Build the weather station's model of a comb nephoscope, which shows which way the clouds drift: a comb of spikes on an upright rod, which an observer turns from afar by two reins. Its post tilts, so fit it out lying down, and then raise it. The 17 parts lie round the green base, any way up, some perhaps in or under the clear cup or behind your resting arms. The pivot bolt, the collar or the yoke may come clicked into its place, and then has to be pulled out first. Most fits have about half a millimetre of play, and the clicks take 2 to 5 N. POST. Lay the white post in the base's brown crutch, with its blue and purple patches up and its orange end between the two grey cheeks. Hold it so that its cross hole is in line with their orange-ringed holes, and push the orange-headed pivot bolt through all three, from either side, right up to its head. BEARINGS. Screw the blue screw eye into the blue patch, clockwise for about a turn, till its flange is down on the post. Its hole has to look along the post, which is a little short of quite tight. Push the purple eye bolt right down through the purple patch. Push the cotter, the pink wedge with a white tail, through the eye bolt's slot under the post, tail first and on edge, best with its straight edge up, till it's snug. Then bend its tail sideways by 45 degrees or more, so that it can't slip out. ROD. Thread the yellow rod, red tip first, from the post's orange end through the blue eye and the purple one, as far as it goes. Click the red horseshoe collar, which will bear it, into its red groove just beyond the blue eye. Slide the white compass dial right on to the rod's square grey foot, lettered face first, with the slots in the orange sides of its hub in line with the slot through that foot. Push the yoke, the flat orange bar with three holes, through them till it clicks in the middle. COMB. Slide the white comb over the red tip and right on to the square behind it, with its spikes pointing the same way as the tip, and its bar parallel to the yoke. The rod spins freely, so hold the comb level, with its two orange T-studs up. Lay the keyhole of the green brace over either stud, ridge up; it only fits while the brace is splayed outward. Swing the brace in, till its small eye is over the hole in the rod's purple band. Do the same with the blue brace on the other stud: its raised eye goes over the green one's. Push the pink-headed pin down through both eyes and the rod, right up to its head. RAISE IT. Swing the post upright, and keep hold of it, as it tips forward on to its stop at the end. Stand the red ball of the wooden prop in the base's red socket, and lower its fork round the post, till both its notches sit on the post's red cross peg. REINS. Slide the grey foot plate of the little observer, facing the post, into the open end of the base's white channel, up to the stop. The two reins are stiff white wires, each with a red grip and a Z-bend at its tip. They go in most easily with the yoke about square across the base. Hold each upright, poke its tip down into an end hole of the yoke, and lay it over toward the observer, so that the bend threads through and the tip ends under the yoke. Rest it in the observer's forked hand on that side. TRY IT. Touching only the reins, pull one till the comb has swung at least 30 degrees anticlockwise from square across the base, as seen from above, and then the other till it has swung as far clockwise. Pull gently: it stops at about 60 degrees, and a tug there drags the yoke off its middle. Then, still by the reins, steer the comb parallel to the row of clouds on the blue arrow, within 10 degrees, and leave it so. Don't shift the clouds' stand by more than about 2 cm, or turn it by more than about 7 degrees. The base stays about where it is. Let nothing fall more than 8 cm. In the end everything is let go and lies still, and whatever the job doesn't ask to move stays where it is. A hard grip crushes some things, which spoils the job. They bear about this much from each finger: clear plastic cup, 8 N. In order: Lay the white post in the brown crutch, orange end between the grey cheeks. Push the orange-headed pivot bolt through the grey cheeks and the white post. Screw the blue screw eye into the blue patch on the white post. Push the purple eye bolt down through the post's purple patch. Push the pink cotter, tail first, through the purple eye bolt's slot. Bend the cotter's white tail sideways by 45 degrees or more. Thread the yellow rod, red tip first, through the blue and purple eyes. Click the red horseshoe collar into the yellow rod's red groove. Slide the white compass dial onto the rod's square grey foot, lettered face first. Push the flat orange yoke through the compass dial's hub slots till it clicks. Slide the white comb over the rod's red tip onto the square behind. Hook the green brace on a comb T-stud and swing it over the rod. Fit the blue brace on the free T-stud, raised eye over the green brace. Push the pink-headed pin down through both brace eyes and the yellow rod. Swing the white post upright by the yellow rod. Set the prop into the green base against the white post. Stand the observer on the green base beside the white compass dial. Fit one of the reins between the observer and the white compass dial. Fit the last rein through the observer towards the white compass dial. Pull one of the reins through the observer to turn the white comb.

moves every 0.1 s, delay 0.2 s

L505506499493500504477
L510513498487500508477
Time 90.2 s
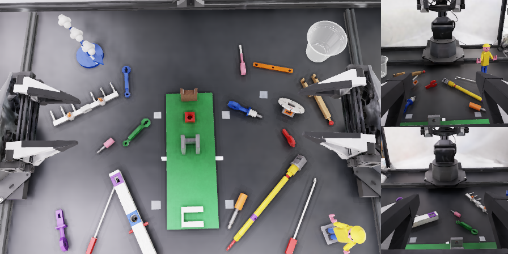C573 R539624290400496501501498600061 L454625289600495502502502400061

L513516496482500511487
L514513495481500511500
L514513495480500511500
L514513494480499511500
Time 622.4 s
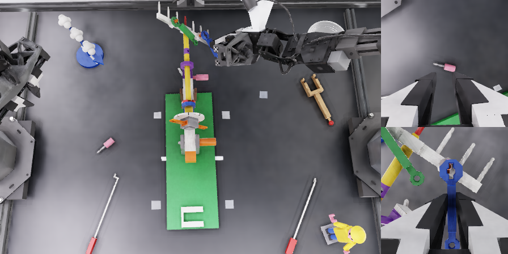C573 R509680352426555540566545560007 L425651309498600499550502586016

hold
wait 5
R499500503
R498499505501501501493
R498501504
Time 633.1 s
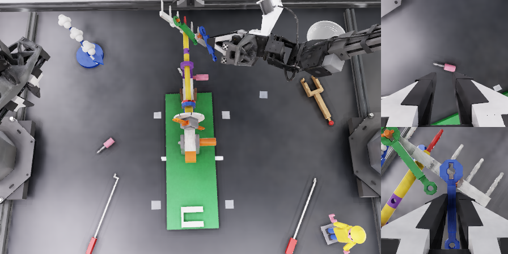C573 R507679354413530539548563560007 L425651309498600499550502586016

R503506498
R501503499
hold
hold
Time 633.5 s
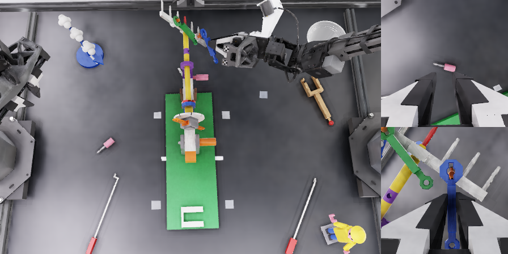C573 R508681353413531539549563560007 L425651309498600499550502586016

hold
R497504498
R495508497
R494506494500498500493
R492500491
R490496492501497500493
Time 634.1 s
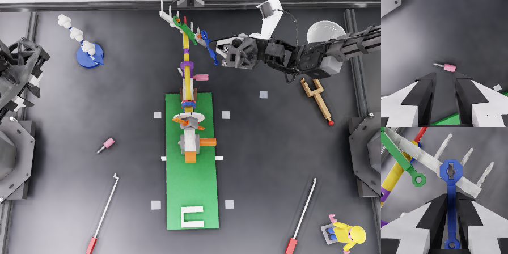C573 R508683353414532539550564558007 L425651309498600499550502586016

R490496495
R493496499
R496497502
R496499499
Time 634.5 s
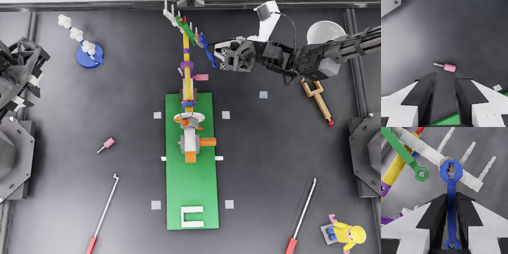C573 R507684352413533538550564559007 L425651309498600499550502586016

R497498497
R496497496
R495495496
R494495498
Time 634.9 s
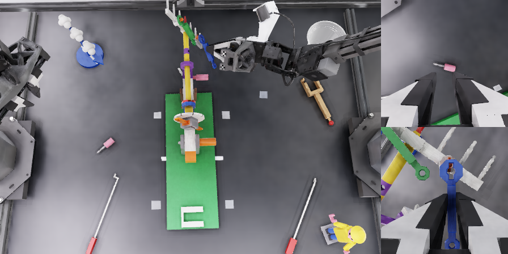C573 R507684352413533537549564559007 L425651309498600499550502586016

R494494501
R496496501
R497498502
R497497501
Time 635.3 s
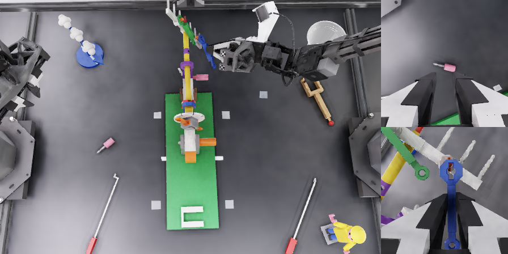C573 R507684352413533537550564559007 L425651309498600499550502586016

R496495499
R496496499
R496496499
R496495500
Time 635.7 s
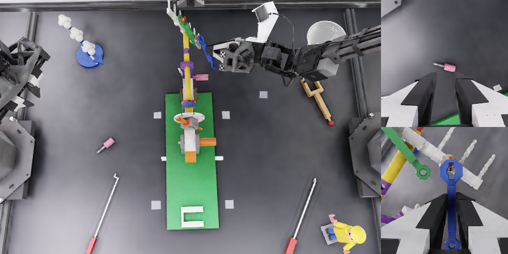C573 R506684351413533537549564559007 L425651309498600499550502586016

R496496499
R496496499
R496495499
R496496499
R497496499
R498497500
R499498500
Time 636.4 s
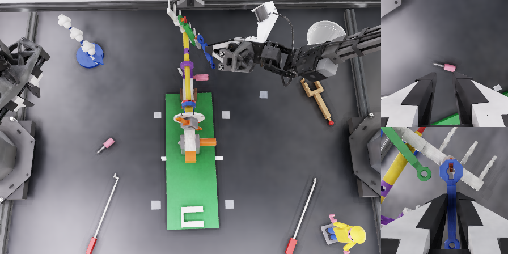C573 R506684351413533537549564559007 L425651309498600499550502586016

R499498500
R499498499
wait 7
R500499504501501500493
R500499507501502501493
R501500507
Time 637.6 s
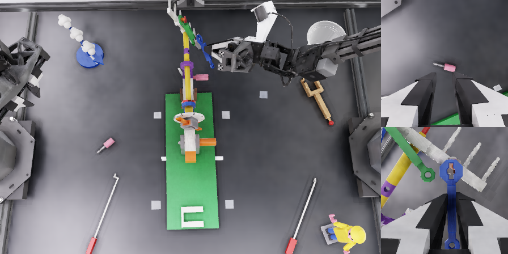C573 R505683351413532537549563560007 L425651309498600499550502586016

R500502503
R500504500499500500493
R500505499
R500505499
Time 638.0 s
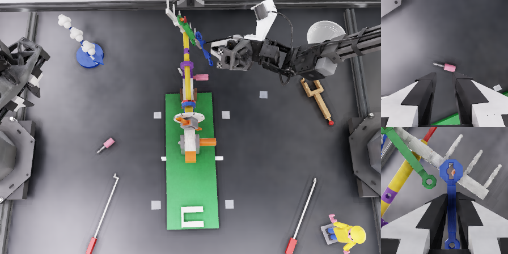C573 R505682352413531538549563560007 L425651309498600499550502586016

R501505501
R502504502
R502504502
R503504503
R502504503
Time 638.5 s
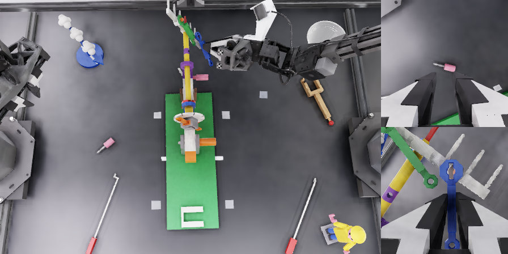C573 R505682352413531538548563561007 L425651309498600499550502586016

R503504503
R503504503
R503504503
R503504503
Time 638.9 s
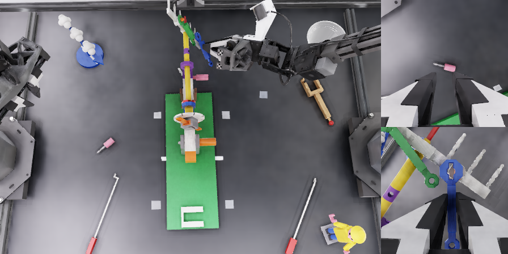C573 R505682352412531537548563561007 L425651309498600499550502586016

R502504502
R501504501
R501503501
hold
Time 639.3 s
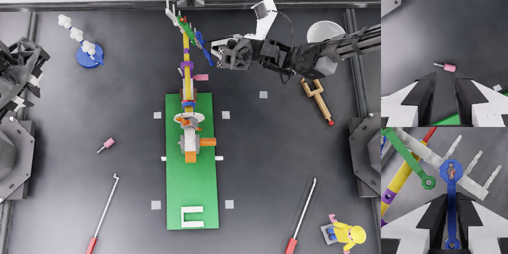C573 R505683353413531538548564560007 L425651309498600499550502586016

hold
hold
hold
hold
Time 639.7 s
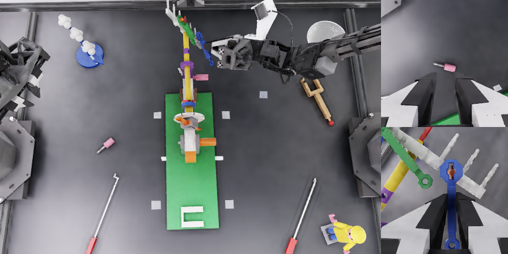C573 R505683353413531538549564560007 L425651309498600499550502586016

R502501500500501505493
R503500500500501510493
R505500500500500513493
R507502500499500513493
R506503500500500508493
R504503498500500503493
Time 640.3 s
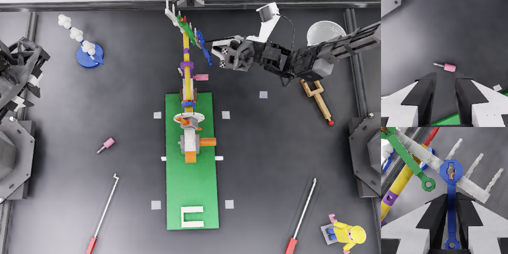C573 R505682353410520538540569560007 L425651309498600499550502586016

R503503497
R503503497
R503503497
R503504497
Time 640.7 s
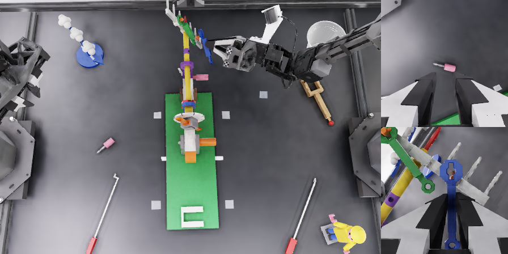C573 R506682354409514538536571560007 L425651309498600499550502586016

R502503498
R501501498
hold
hold
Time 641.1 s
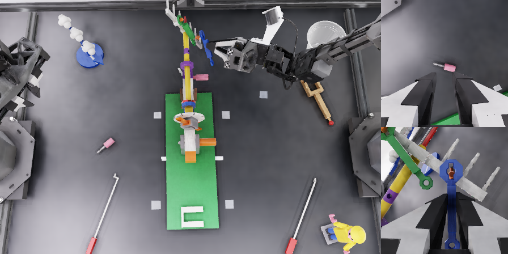C573 R507683353409515538537572559007 L425651309498600499550502586016

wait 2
R497503499
R493506497500499499493
R493504494
R491499492
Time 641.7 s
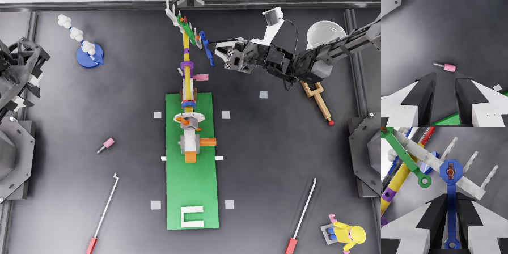C573 R507684353409516538537571559007 L425651309498600499550502586016

R490497494500498500493
R491496498
R493496501
R496498503
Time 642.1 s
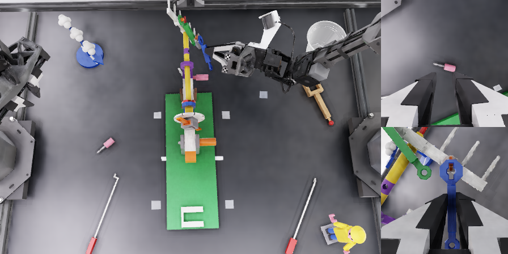C573 R506685351409518537538571559007 L425651309498600499550502586016

R497499501
R497500499
R496498497
R496495497
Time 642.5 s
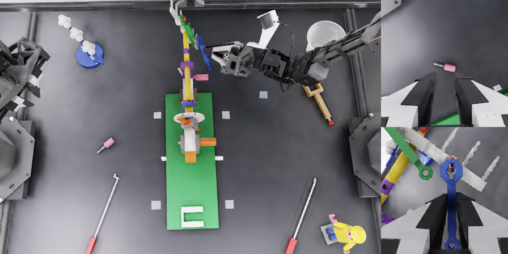C573 R505685351409518537538571560007 L425651309498600499550502586016

R495496499
R495495501
R497496503
R497497503
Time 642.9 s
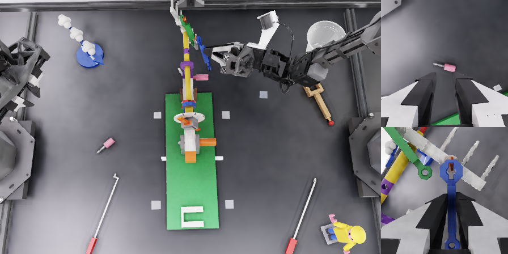C573 R505686351409518537538571559007 L425651309498600499550502586016

R496496502
R496496500
R496496500
R497497501
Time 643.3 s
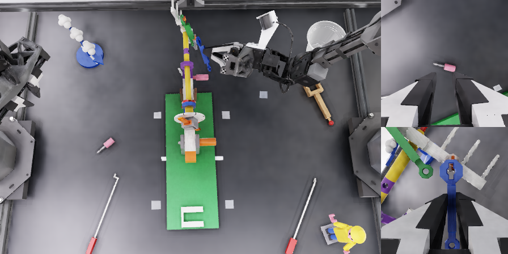C573 R505686351409518536538571560007 L425651309498600499550502586016

R496497500
R496497500
R496497500
R497497500
R497497500
R498498500
R498498499
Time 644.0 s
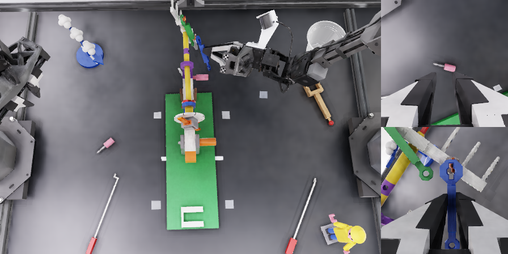C573 R504685351409517537538571560007 L425651309498600499550502586016

R499499499
hold
R499500503
R499500506500501501493
R500500507
R500502504
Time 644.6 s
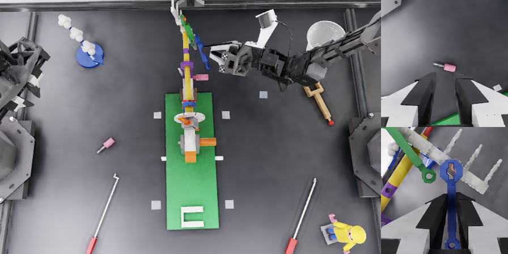C573 R504684352408516537537571560007 L425651309498600499550502586016

R499503500
R500503500
R500503499
R501502501
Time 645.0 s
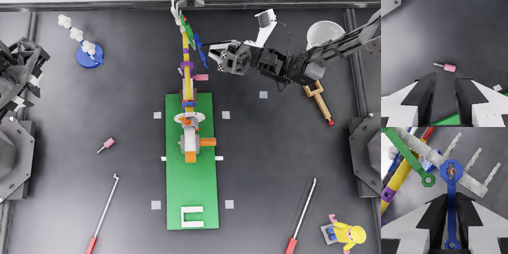C573 R503684352409516538537572559007 L425651309498600499550502586016

R502502503
R502502503
R503502503
R503502503
R503502503
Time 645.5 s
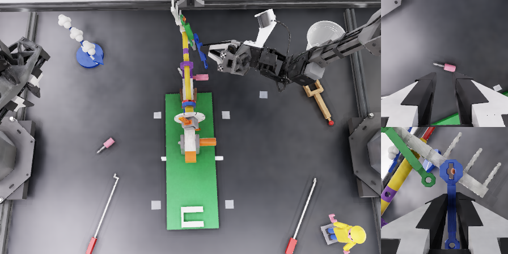C573 R503684352409516537537571560007 L425651309498600499550502586016

R503502503
R503502503
R502502502
R501501502
R502501502
R501501501
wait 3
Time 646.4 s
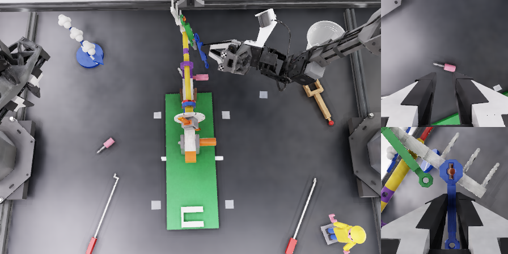C573 R503685353409516537537571560007 L425651309498600499550502586016

R513495502501501499493 L507499500499508500500
R526490503 L513498499498515500500
R520481511505502492493 L518497499498521501500
R507474518508502485493 L521496498498522500500
R497474518510502481493 L522496498498523500500
R492473519512502480493 L522495498498523500500
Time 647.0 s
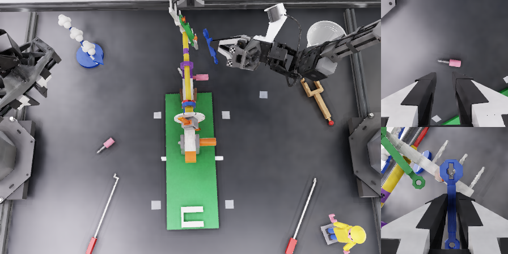C573 R509683356411522540543567560007 L428651309496600497565505576016

R491475518511502480493 L522495498497523500500
R491477516510501480493 L521495498497523500500
R492480512508500480493 L521495498497523500500
R494481511507500480493 L521495497498523499500
